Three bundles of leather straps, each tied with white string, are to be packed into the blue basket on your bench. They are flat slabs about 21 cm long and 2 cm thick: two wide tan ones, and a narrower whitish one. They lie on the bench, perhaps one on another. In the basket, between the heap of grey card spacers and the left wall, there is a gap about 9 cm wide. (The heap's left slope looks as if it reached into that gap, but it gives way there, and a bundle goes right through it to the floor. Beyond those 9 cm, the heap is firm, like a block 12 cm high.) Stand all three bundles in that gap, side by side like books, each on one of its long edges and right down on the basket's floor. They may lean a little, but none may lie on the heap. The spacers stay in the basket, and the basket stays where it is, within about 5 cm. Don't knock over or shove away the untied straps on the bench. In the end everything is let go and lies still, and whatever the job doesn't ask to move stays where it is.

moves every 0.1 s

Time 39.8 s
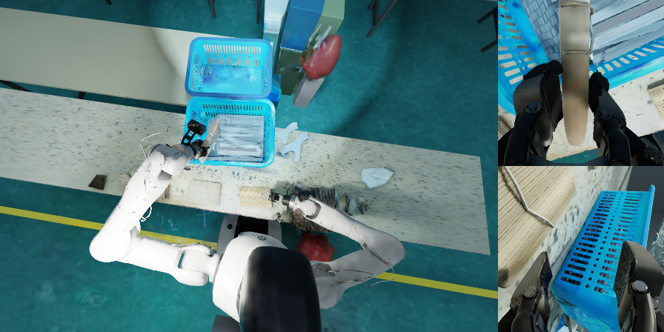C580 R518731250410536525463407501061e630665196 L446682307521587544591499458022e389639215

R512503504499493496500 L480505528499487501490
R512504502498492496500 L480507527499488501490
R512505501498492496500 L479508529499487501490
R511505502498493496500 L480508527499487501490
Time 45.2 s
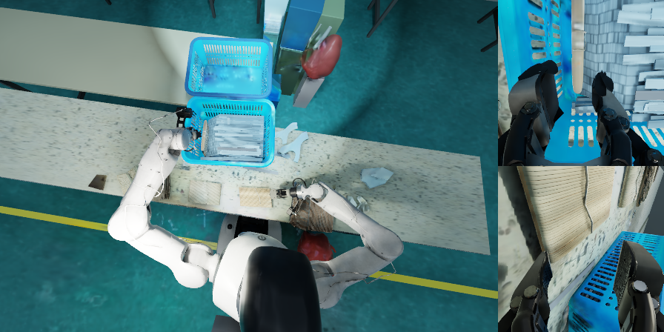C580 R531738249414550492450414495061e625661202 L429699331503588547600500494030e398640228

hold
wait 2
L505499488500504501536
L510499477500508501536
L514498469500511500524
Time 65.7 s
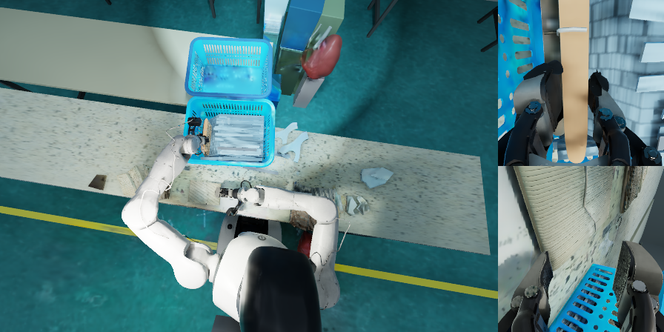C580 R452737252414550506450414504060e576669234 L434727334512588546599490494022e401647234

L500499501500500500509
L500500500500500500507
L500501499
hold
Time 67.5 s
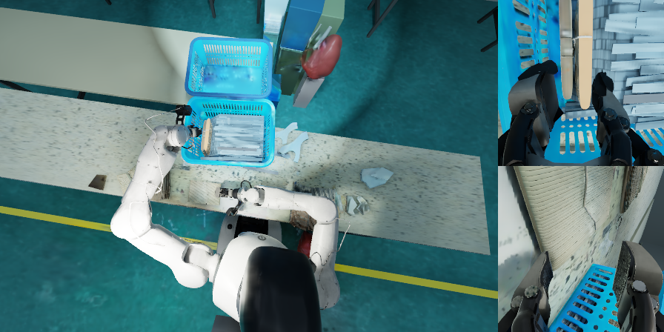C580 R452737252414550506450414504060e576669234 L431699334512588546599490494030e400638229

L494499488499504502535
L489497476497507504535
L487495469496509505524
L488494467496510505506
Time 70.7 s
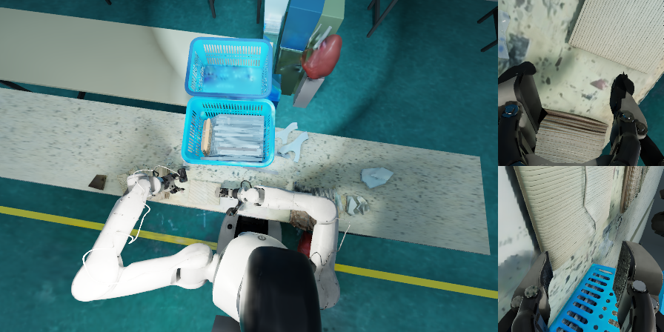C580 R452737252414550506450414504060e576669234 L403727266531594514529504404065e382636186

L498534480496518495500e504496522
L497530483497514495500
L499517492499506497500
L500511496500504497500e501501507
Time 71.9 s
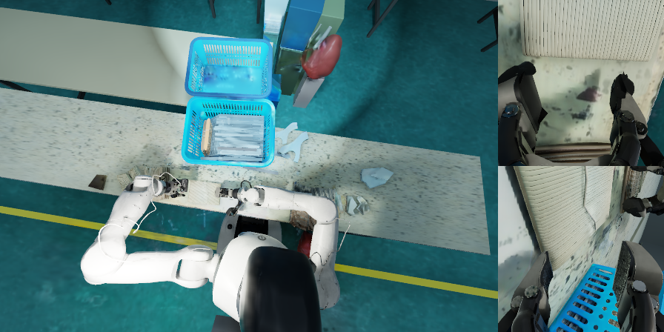C580 R452737252414550506450414504060e576669234 L401744258542591500498501400065e383636198

L500504498e509491514
L499502498
L500501500
hold
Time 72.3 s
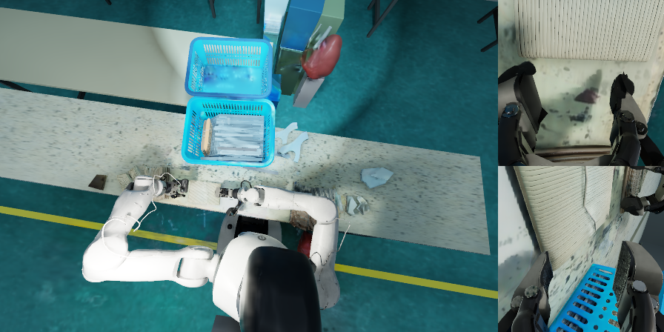C580 R452737252414550506450414504060e576670234 L401744257542591499498500400065e385634201

hold
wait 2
R500510500 L501510500
R499521500 L502521499
R499521500 L504521498
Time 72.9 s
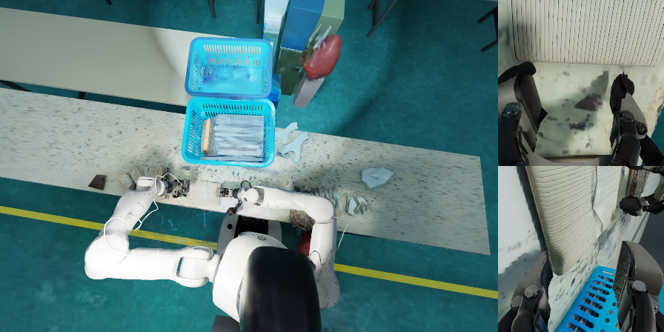C580 R452742252414550506450414504060e575672234 L402749257542591499498500400065e384637202

R498514500 L505515499e503502512
R495506500 L505506500e507494513
R492504500 L504503497
R490502500 L503501498
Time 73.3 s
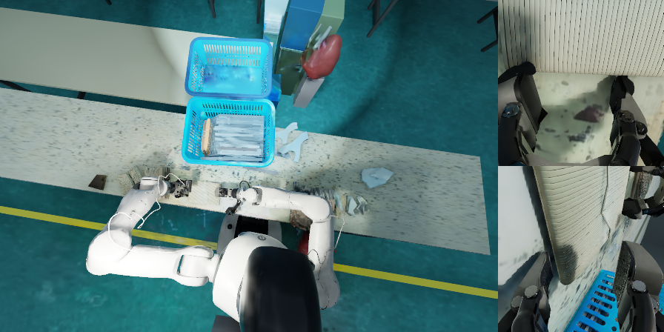C580 R450744252414550506450414504060e572674234 L403752257542591499498500400065e385637205

R490500500 L502500499
R490499500 Le506494507
R489498501 Le507493509
R487497501 L502500498
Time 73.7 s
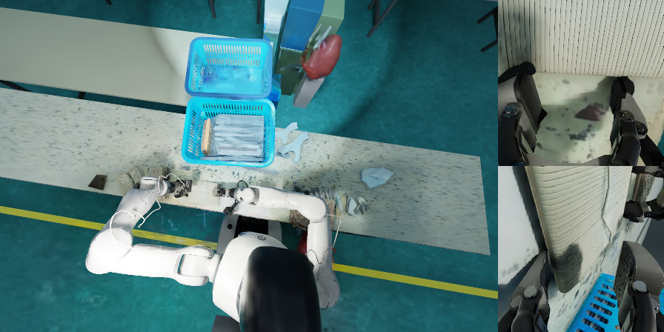C580 R447745253414551507449414504061e569675235 L402752257541591500498500400066e387635207

R486497500 L503500498
R484497499 L505500498
R483497498 L505500498
R479488498 L506500499e505496507
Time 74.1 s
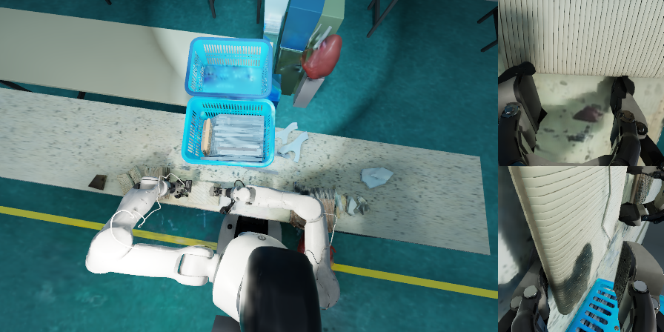C580 R441745254414551507449414504061e564676235 L403752257542591499498500400066e387635207

R477479499 L502500501e506495508
R474472500e487499499
R473470499e487500499 L502499500
R483481499500500502460
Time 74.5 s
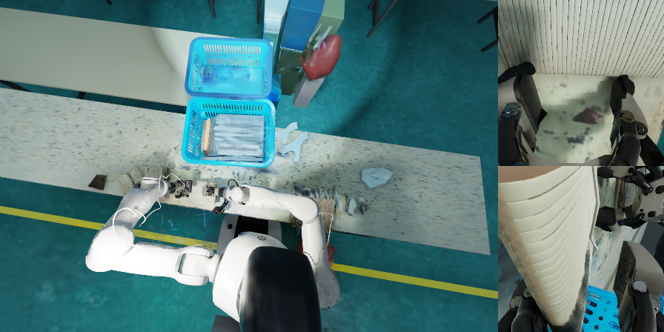C580 R433737254414551507449414504055e560676234 L404752257542591499498500400066e388634209

R493492499500500501460
R499498500500500500460
R499498499500500500470
R499498499500500501479
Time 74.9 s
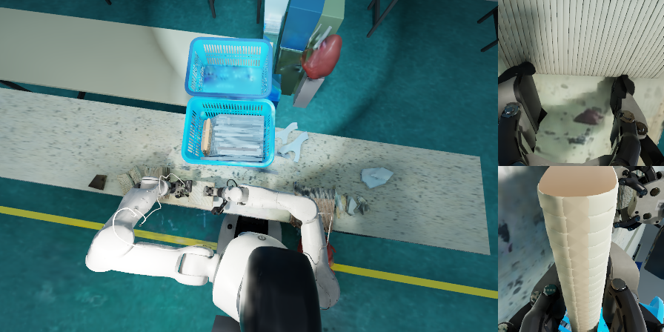C580 R432736254414551507449414504022e559675234 L404752257542591499498500400066e389634209

R499498499500500501480
R499498500499500501480
R503489499496499503490 L497484501501498498488
R506480498494498505490 L496468503501495497488
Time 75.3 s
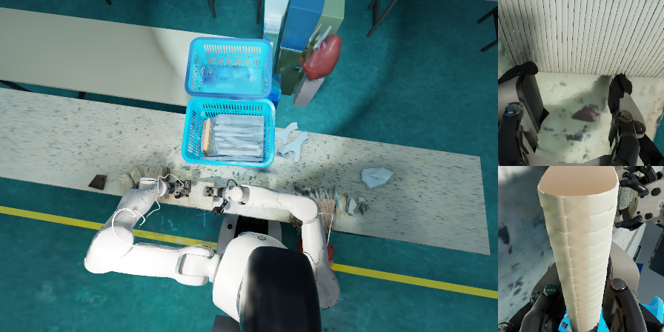C580 R433734253413549504451413506022e561675234 L404748257545589500500500400059e390631208

R520471501491498508490 L494452506502493497492
R533468504489498510490 L492445505501492496500
R539476507491499508490 L492451505501492496500
R538485506494499506490 L492459505502493498500e519477495
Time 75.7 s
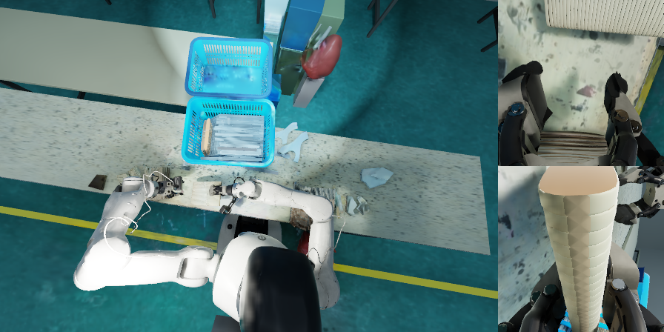C580 R445724253408539495461410516022e575675234 L402728259550586506511501401054e395621203

R536489504495498505490 L494463504501494498500e521478498
R523493504497499503490 L495477502500496499500
R524495505497500502490e524505494 L498478501500496499500
R531493502496499503490e529505492 L503469501501495497500e519483497
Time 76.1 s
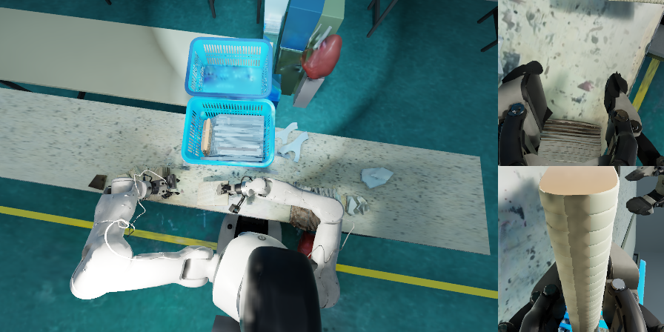C580 R456721254407535491464409520022e585675232 L402717260553584510518501402054e401615201

R538493505496500504490 L505462503502495497500e524480498
R524495504498500503490 L500478500500497499500
R524496503497500502490 L509482499500498499500
R531494502496499503490 L518477499500497497500e525485500
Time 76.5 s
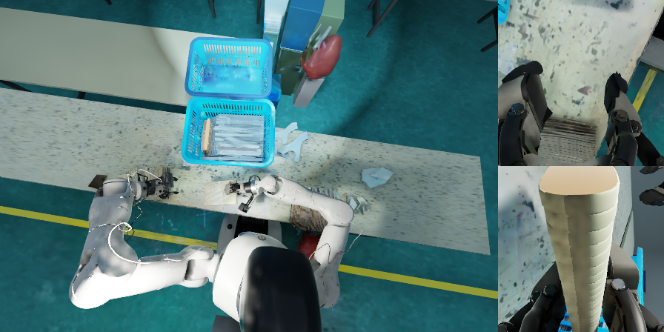C580 R467719254405530488468408524022e595676229 L406706260556582514523501403054e408609200

R539494506496500504490 L524472500501497496500e532482500
R524496505498500502490 L513485498
R524497503497500502490 L518492496
R531494502496499503490 L528492496500500498500e525489500
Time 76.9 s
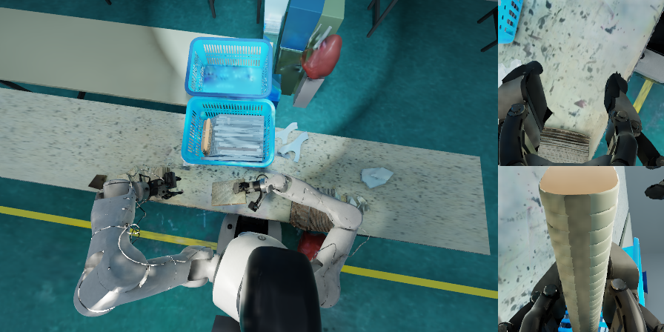C580 R478717255404526486471408528022e602676225 L415700260559579516525501403054e418604200

R539495506496500503490 L535490496e529489501
R524496505498500502490 L521496496499501499500
R509498502484504499490e507506495 L522499496500502499500
R502499500470507496490e503508498 L530500496
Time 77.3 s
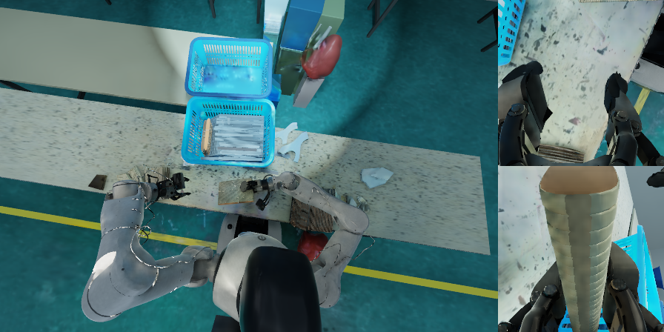C580 R486716256404523485472415545022e608676221 L426698258561578516524501403054e426601200

R501499501466508495490 L537500495500502498500e527493501
R500498501480505497490 L524500496e521496505
R500498501480505497490 L523502496499502500500
R501499500470507496490 L530502496500502499500
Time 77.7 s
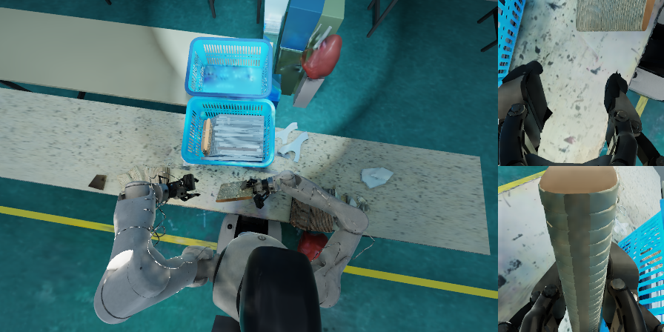C580 R486716256404523485474441576022e608678221 L438698257563576515522500402054e434599200

R501499500466508495490 L536502495500503499500
R501499500479505497490 L523501496
R500498501480505497490e501505499 L523501496500502500500
R500498500471507496490e500503500 L530501496501502499500
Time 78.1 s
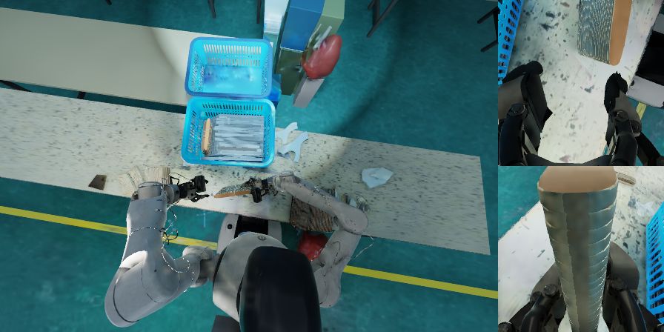C580 R486716257404523485480476595022e608678221 L449698256565575513520500402054e441598199

R501497500469507496490 L534502495500503499500
R502500500479504497490 L523501496
R501500500492501499490 L518501497500502500500
L517501497
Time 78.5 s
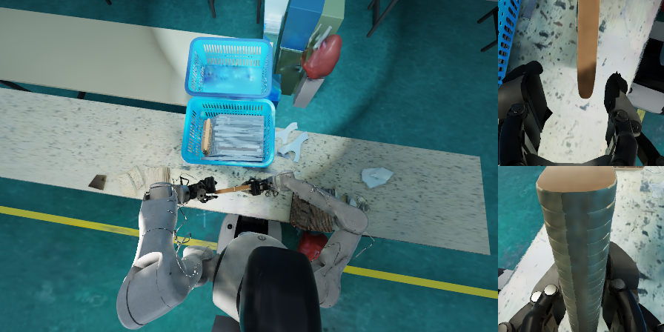C580 R486716257404523485484500599022e608677221 L459698254566574512518500402054e447598199

L516501497500502499500
L513501498
L511500499
L506501498
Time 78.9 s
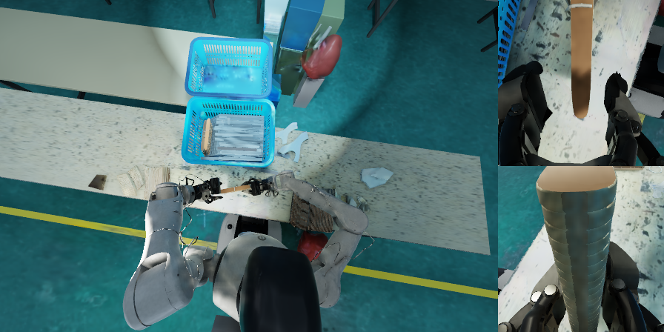C580 R486716257404523485484500599021e608677221 L464699254567573511517500401054e450598198

L504501498
L505500499
L506500500
L505500500
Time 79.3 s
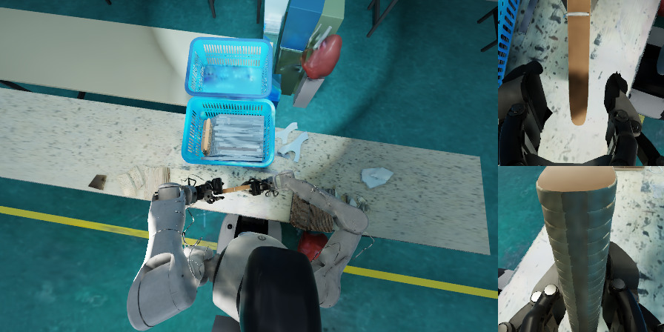C580 R486716257404522484484501599021e608677221 L466699253567573511517500401054e451598198

Re499493501 L505500499500501500500
Re499493501 L505500499
L503500499
hold
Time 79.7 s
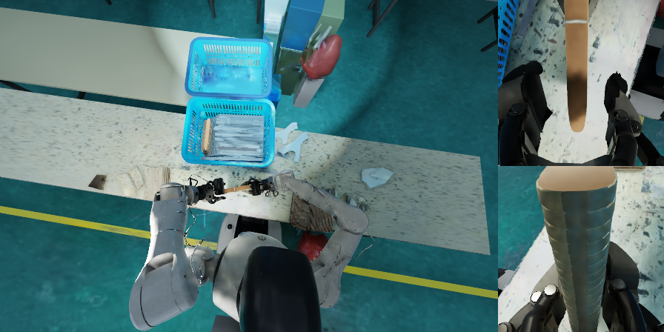C580 R486716257404522484484501599021e607676222 L468699253568573511516500401054e452598198

hold
hold
hold
hold
hold
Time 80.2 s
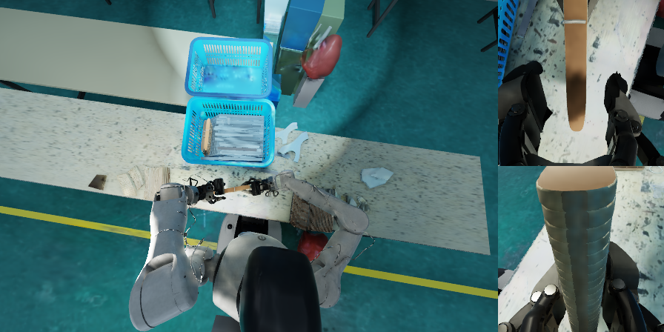C580 R486716257404522484484501599021e607676222 L468699253567573511516500401054e453598198

hold
L507509501
L515518503
L517520500
L515518499
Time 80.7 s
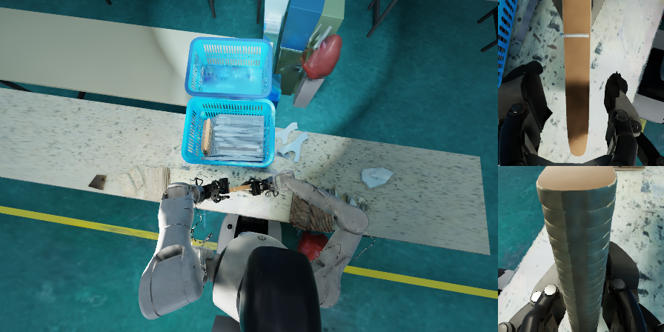C580 R486716257404522484484501599022e607676222 L473704254567573511516501401054e455599201

L509511500500500500476
L504507499500500500476e497501504
L501503500500500500460e495500502
L501501500499500499467
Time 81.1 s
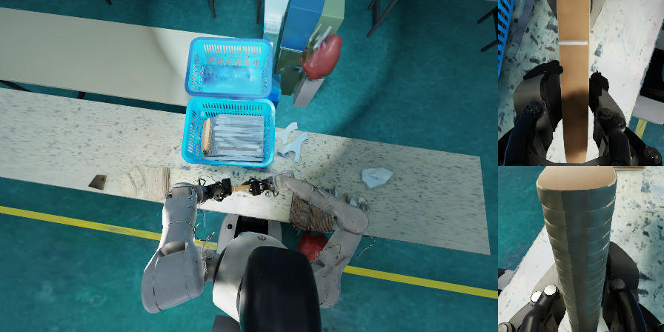C580 R486716257404522484484501599022e607676222 L475707254567573511516501401022e456600203

L501500500500500499479
L501500500500500500479
L501500500500500500479
R501500500500500500534
R502499500500500500534
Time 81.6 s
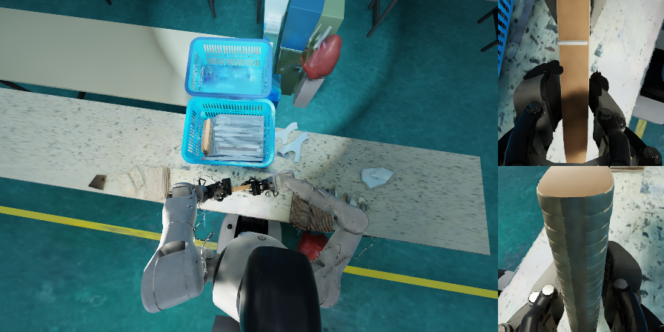C580 R486715257404522484484501599036e608675221 L475707254567573511516500401022e456600203

R512498502500500499528 L499495502500499500490
R521498503500500499508 L497491504500497500490
R531497507 L495483510500494501490
R535496506 L493477513500491502490
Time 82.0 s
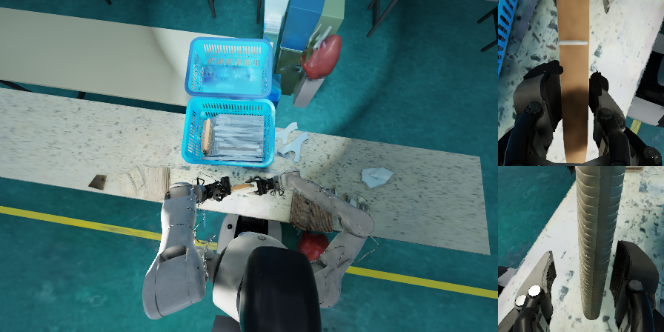C580 R494712258404521484484501599053e612674218 L474703255566574513522498402022e457599200

R535496507 L492476514501492502490
R522500505 L491472515501491502490e502496477
R511503502500502498500 L489467519500488502490e502496475
R505504499e502490498 L490462520501488502490
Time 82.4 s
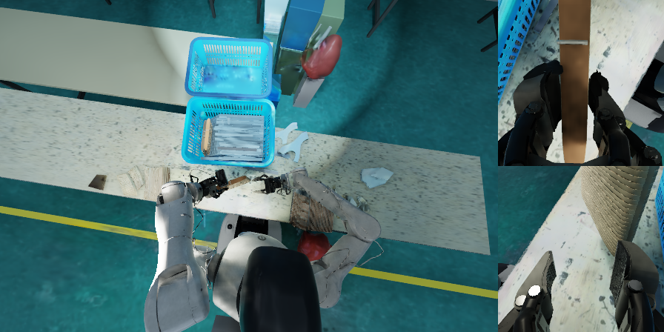C580 R501711259403522485485500599053e616673215 L471694260562576520534497406022e460598192

R504504499e500490500 L493475513502493502490
R504504500500501497500 L491478514501492502490
R504503500 L489473517499488502490e438491467
R505503500 L491462520500487500490e433495465
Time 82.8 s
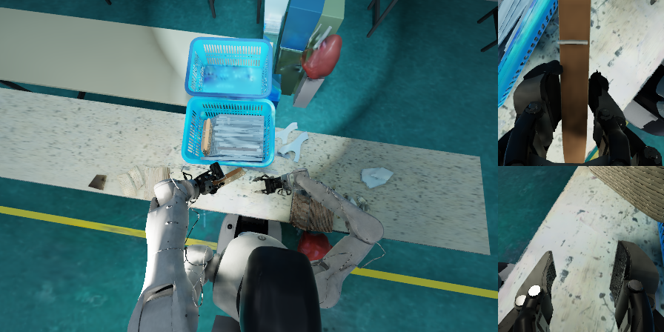C580 R502710259404523486486500599053e616669214 L466685266555579528548498412022e453596185

R506504501500501498500 L489461524500486501490e461498477
R506504501500502497500 L486463528500485501490e486500490
R505504500500502497500 L487471526501488502490
R505503500 L484483526500488503490
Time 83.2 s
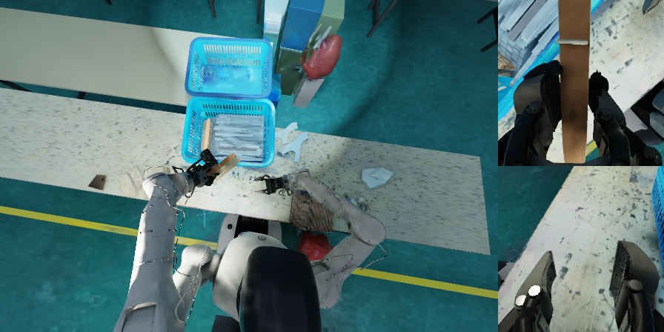C580 R504710260404525488488501599053e617668213 L462673276547580537564498423022e447596181

R506504500500501498500e501491498 L480490529499487503490e500500514
R506504501e501490498 L480491529499488503490e486500513
R505503500500501497500 L483493529499489502490
R504503500 L482497531499488502490
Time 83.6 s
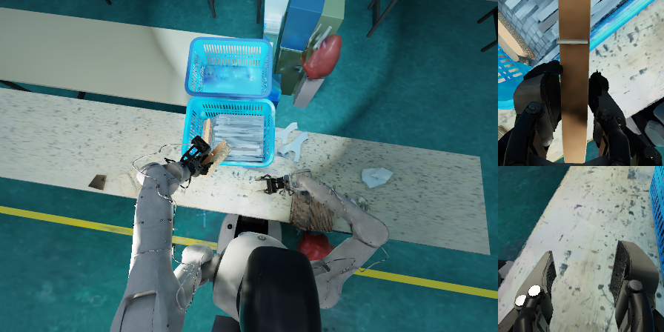C580 R505710260404526489489501599053e617665213 L454671287537583542577498436022e446596187

R505503500500501498500 L478500533499487503490e483502521
R505504500 L485500521500492502490e474502510
R504504500500501498500 L490498521500494500490
R505504501500501497500 L485500527500491501490
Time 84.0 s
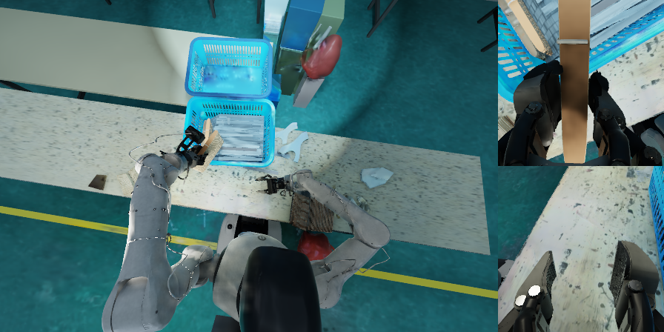C580 R506710260404527490490501600053e618665212 L448672297529584546585500447022e441597194

R506504501499502497500 L479501534500488502490
R504504500 L485501521499492502490e494504516
R504504500 L485500522499492502490e493505517
R505503500 L483500528500490502490
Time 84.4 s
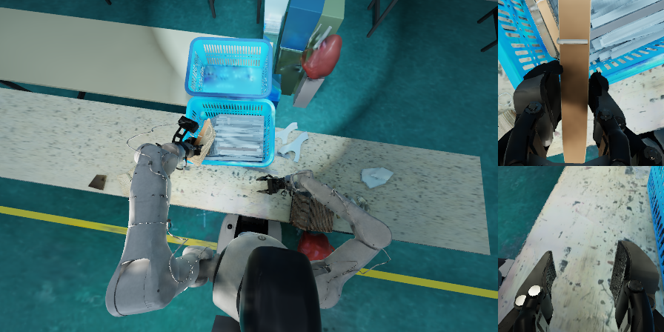C580 R507710260404528492492501600053e618664211 L441673307520586548591501459022e440599202

R506503501500501498500e501492498 L480501533500488502490
R505504501e500492498 L487501521499492501490
R504504500500501498500 L485500522499492502490
R504504499 L481500528499490502490
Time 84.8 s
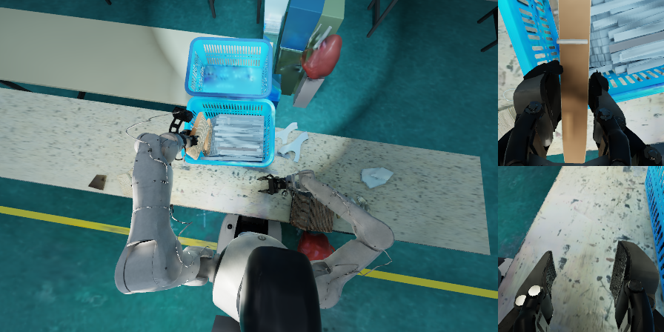C580 R508709261405529493493501600053e619662211 L435674317511587548596503472022e441602211

R505503500500501498500 L479501533500488503490
R504504500 L486501522500492502490
R504503500500501498500 L487505521500493502490e494512519
R505504500500502497500 L483509526499490502490e493516525
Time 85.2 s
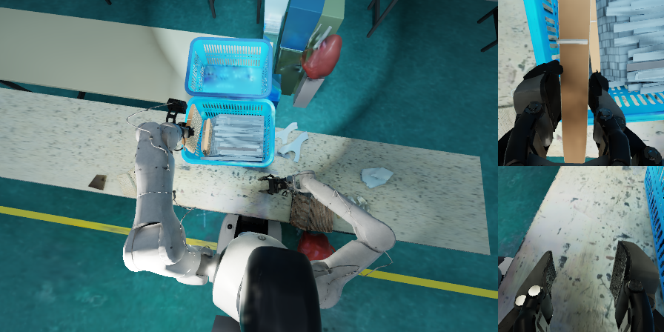C580 R509709261405531494494501600053e619661210 L428676327502588548599506485022e440607220

R506503501500502497500 L481512530499489502490
R505503500 L489507520500494501490
R505504500 L494516510
R505504500 L497528505500498500490
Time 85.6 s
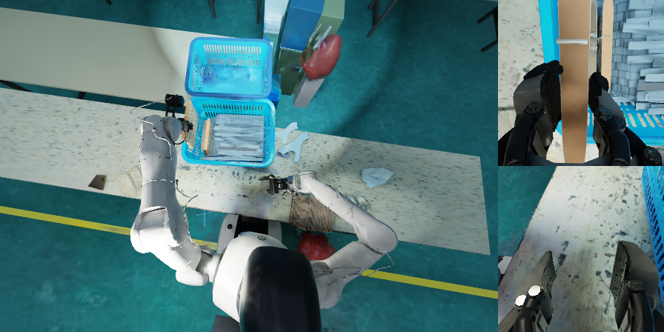C580 R510709261405532495495501600053e620660209 L425682334498588548600506493022e439612227

R506504500499501498500e500493498 L496537503
R505504501e500492498 L497524502
R503503500500501498500 L498523501
R503503500 L499528502
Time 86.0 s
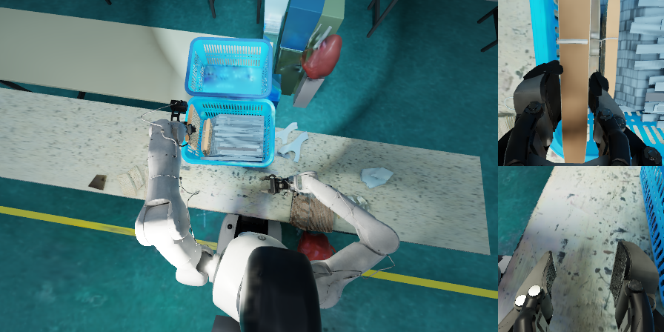C580 R511709261406533496496501600053e620658209 L424693335497588547600506494022e439615231

R505503500500501498500 L499538499e493508507
R505504500 L499525499e493505504
R505503500500501498500 L501524500
R505504500500501497500 L501528502
